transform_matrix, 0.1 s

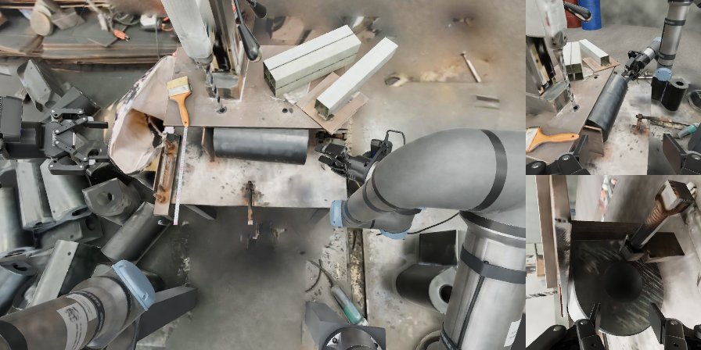R 548 -221 103, 46 80 -39, -22 -33 -92, 56. L 429 282 366, 27 -82 -50, -95 -31 -1, 82. Camera 213 -112 893, 30 8 -95, 10 -99 -5
right matrix: 0.862 -0.217 0.459 0.548 -0.507 -0.326 0.798 -0.221 -0.024 -0.920 -0.391 0.103; gripper: 0.056
left matrix: 0.153 -0.950 0.273 0.429 -0.480 -0.313 -0.820 0.282 0.864 -0.005 -0.503 0.366; gripper: 0.082

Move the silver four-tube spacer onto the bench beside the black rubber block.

right matrix: 0.829 -0.373 0.416 0.524 -0.549 -0.408 0.729 -0.232 -0.102 -0.833 -0.543 0.209; gripper: 0.071
left matrix: 0.154 -0.950 0.271 0.429 -0.479 -0.312 -0.820 0.282 0.864 -0.003 -0.503 0.366
